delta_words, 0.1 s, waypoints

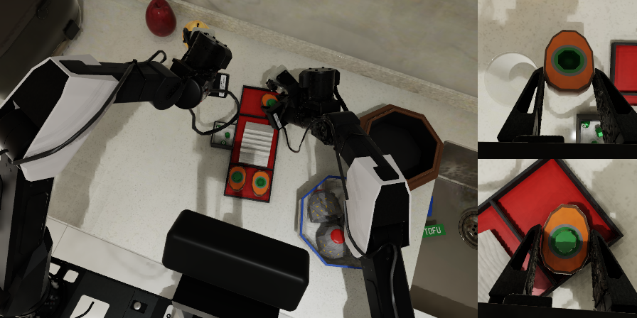R 87 753 356, -46 72 52, 79 5 61, 40. L -66 670 378, 10 80 59, 99 0 -16, 40. Camera 781, 1 96 28, 100 -1 0

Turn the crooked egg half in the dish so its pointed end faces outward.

R up 1 tipaway 1 tipright 1 close 3 L left 2 away 1 tipaway 0 close 4
